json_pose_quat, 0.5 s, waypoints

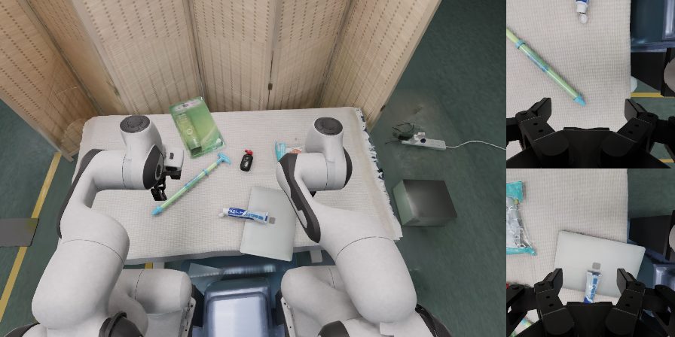R 333 -230 311, 1 0 -100, -100 -1 -1, 64. L 331 240 315, -1 1 -100, -100 2 1, 85. Camera -115 -22 1198, 50 -3 -86, -2 -100 2
{"right": {"position": [0.333, -0.230, 0.311], "rotation": [0.003, -0.709, 0.705, -0.005], "gripper": 0.064}, "left": {"position": [0.331, 0.240, 0.315], "rotation": [0.000, -0.700, 0.714, 0.007], "gripper": 0.085}}

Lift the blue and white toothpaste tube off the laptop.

{"right": {"position": [0.341, -0.067, 0.170], "rotation": [0.004, -0.663, 0.749, -0.001]}}
